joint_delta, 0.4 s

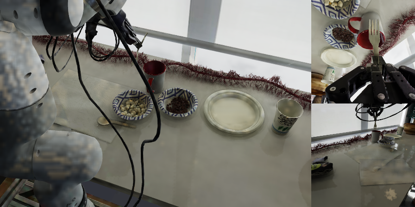R joints 17 3 -3 -126 -44 127 102, 572 32 223, 23 -50 -83, 87 49 -5, 8. Camera -268 -374 912, 63 25 -73, 37 -93 0

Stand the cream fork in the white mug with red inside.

R485528462520415522562492
